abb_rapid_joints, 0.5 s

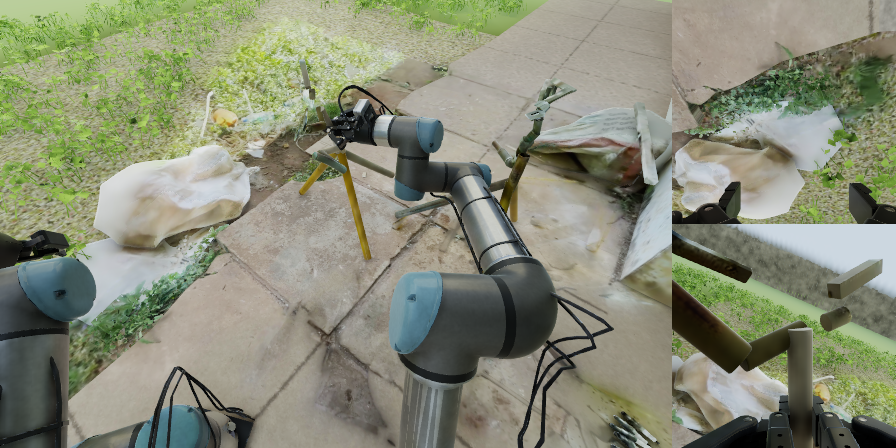R joints 100 -53 64 -163 -36 134, 755 178 457, 38 88 -28, 89 -26 38, 19. L joints 120 -130 112 -103 -82 -16, 191 615 445, 36 38 -85, -74 67 -1, 88. Camera 4 -19 945, 63 15 -76, 23 -97 0
T_ROB_R: MoveAbsJ [99.9,-53.3,63.7,-162.6,-36.0,133.7], vmax, fine, tool0;
T_ROB_R: g_MoveTo 19.3;
T_ROB_L: MoveAbsJ [120.3,-129.7,111.7,-102.7,-81.5,-15.5], vmax, fine, tool0;
T_ROB_L: g_MoveTo 87.6;

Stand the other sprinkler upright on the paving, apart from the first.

T_ROB_R: MoveAbsJ [99.2,-52.4,62.6,-162.3,-35.0,134.5], vmax, fine, tool0;
T_ROB_R: g_MoveTo 0.4;
